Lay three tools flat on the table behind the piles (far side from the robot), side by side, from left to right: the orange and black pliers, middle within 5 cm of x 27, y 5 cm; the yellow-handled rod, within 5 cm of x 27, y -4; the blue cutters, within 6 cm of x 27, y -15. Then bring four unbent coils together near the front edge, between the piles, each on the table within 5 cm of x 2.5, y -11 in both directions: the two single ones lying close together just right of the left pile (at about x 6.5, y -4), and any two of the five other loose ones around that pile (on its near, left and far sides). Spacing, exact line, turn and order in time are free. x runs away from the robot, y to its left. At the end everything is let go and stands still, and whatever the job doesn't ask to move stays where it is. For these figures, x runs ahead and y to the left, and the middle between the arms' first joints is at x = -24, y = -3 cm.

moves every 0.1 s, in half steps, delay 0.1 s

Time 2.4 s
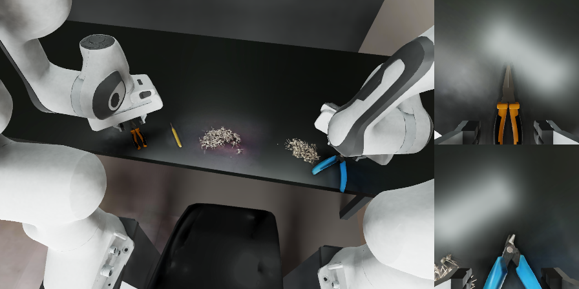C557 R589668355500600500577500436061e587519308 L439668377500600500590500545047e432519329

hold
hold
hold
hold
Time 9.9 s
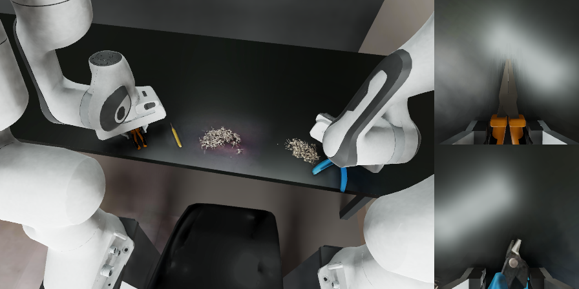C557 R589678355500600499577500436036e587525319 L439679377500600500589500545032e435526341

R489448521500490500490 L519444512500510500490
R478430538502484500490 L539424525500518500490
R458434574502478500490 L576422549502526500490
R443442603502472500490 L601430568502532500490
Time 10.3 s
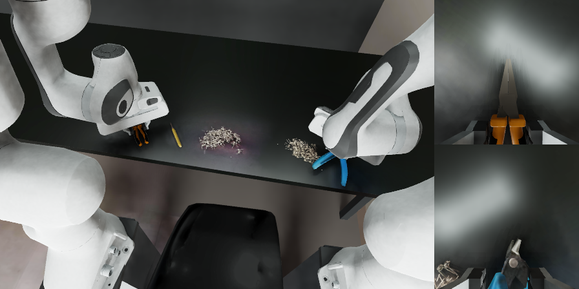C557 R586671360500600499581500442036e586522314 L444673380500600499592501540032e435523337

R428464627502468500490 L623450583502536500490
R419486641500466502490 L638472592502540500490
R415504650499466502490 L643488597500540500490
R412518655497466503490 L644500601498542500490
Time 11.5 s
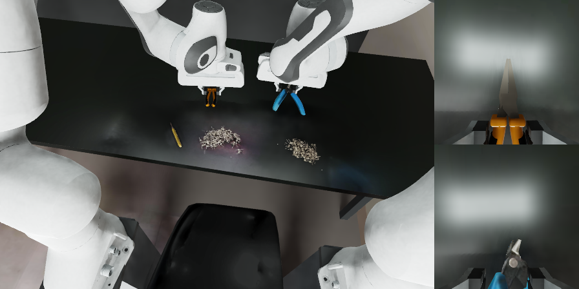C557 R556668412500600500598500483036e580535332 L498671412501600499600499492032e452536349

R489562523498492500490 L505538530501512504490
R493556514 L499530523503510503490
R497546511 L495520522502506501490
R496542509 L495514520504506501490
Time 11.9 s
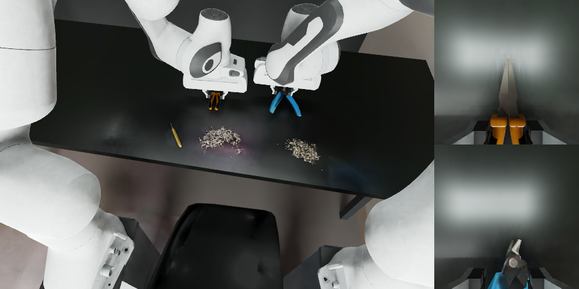C557 R555673414499600499599501485036e579540337 L500677413500600498599499489032e454540353

R498534509 L493508520504506501490
R498528509 L493502520506506501490
R498526507 L493498520506506501490
R498524507 L493496520506504501490
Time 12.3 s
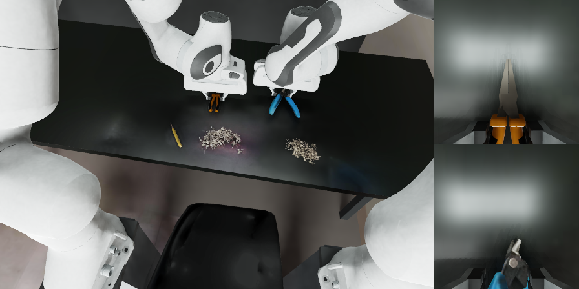C557 R555675414499600498599501485036e579541338 L500679413500600497599499489032e454541354

R498524507 L495496520506504501490
R498524507 L494496518506504501490
R498522507504498499517 L494498516504504501519
R497518505502500500517 L497500511504502499519
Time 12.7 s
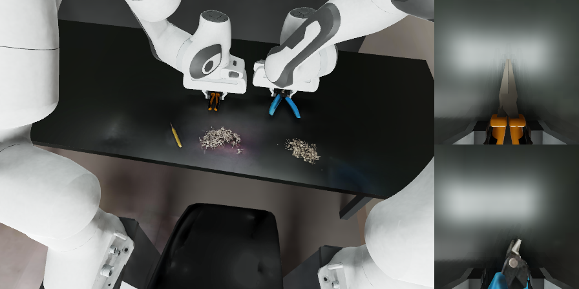C557 R554676415500600499599500487036e579542339 L499678415499600499599500487032e454542354

R499510502502500500517 L499502506502502500519
hold
L500504498
R500496500 L500504498
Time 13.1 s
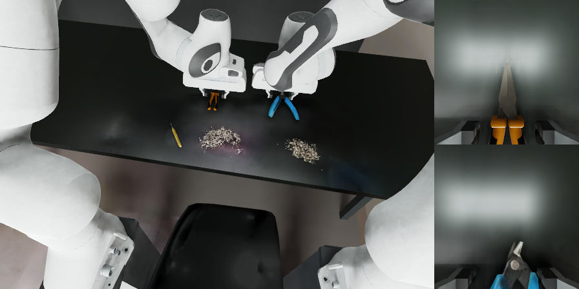C557 R554678415500600500599500487053e579544340 L499678416500600500599500487048e454542354

R500496498 L500504498
R501496498
R501496496
R501496498
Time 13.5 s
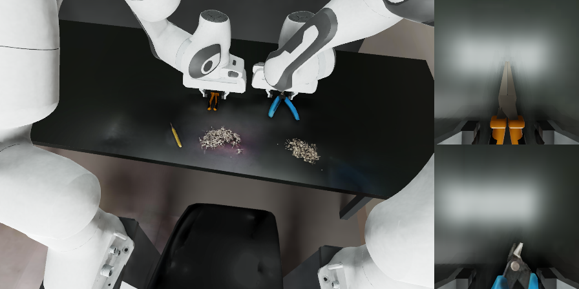C557 R554678416500600500599500487053e579544340 L499678416500600500599500487048e454542354

R501496496
R501496496
R501496496
R501496498
R501496498
R501496496
R501498496
R501498496
R501500496
hold
R500482498 L500488500
R500466500500498500500 L500476500
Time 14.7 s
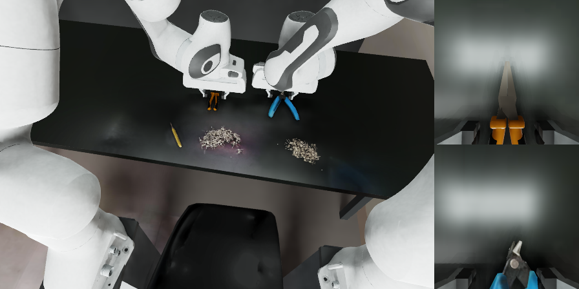C557 R554678415500600500599500487053e579542339 L499678416500600500599500487048e454542354

R487448479500472500500 L496458493500494500500
R473438455498448500500 L490440486500490500500
R453446425496426501500 L474432459498480500500
R444458407496414501500 L459432432496472501500
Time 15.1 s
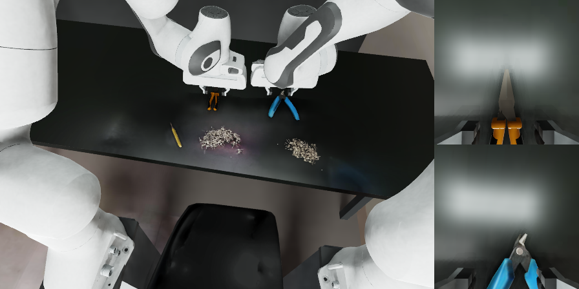C557 R550671412500600501600500505053e579538335 L499674417501600502599500488048e453539352

R443474394496408499471 L438442400494464501480
R443484392498406500471 L425452378496460501480
R443490394499406502486 L416464366498458500491
R442492399501406504508 L411474361498456500510
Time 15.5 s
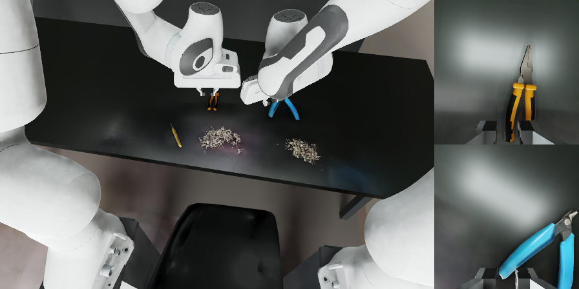C557 R540668396501600499587499549022e578532329 L491669406500600500600500503029e449531344

R443494401501406504500 L410480366500454500500
R441494403501406504500 L413482371500456500500
R440494406501404504500 L425482385500460500500
R438492408501404504500 L433482395502464500500
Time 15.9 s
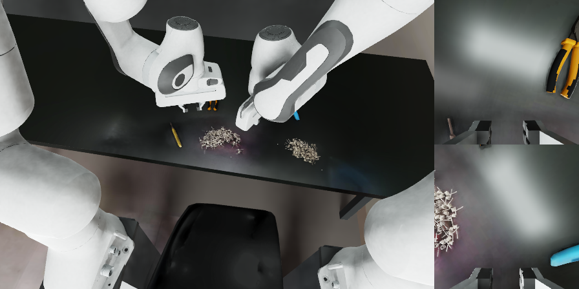C557 R531668380502600499555500584024e576529325 L479668389500600499598500522028e446524336

R442494415501410504500 L448484412502468500500
R446494421501416504500 L455486425502472500500
R453496435501428504500 L464488437500476500500
R459498448501438504500 L470492445500480502500
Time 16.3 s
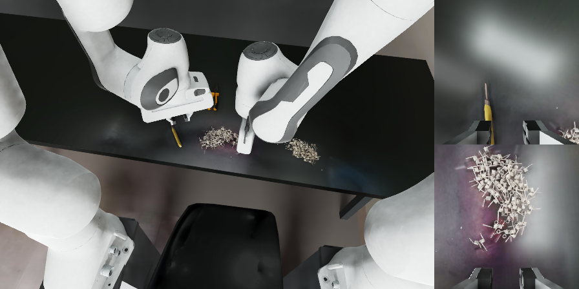C557 R522668366502600499515501599024e574527322 L473668379500600499594500533028e444521331

R470504468503456503500 L479498458500484502500
R478510485503468503500 L488504468502486500500
R485508497501480504500 L494504477502490500500
R491506506501488504500 L495502481500492500500
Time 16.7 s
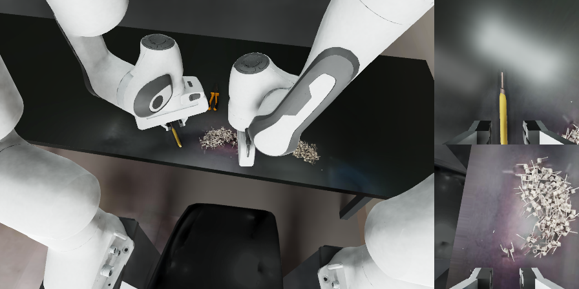C557 R519669360502600500497500600024e573527322 L470668376500600500593500537028e444520329

R493504512501492506500 L496502484500492502500
R493504512501494506500 L496500484500492502500
R490504511499496504500 L498500484500492500500
R490504511499496504500 L498500484500494500500
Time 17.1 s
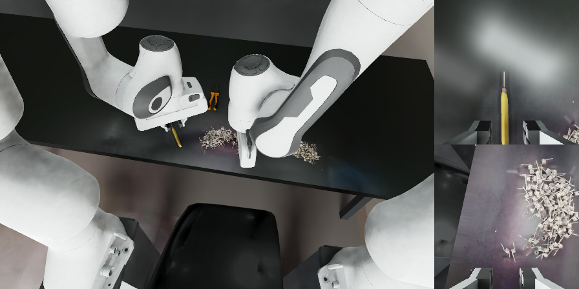C557 R520669361502600500495500600024e573527322 L470668376500600500593500538028e444520329

R490504509 L497500486
R492504508 L498498490
R494504508 L499496496
R496504507 L500496500
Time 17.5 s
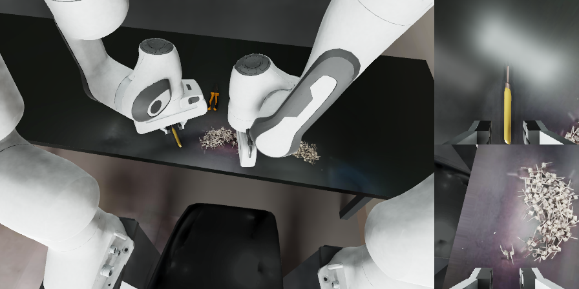C557 R519669361500600500494500600024e573527322 L470669374500600500592500539028e444520329

R497504505 L500496502
hold
hold
hold
